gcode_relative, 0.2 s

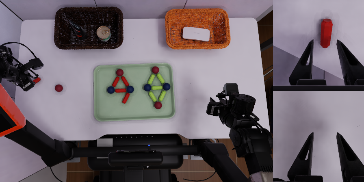R 218 -333 122, 57 -1 -82, -2 -100 0, 35. L 330 476 42, 6 3 -100, -81 -58 -7, 36. Camera 145 -2 874, 15 -1 -99, -2 -100 0

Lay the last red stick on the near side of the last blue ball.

T1 G91 G1 X0.0 Y0.0 Z0.0 A0.0 B0.0 C0.0 S36.5
T2 G91 G1 X0.0 Y0.1 Z-14.0 A-0.9 B1.9 C-0.2 S35.6
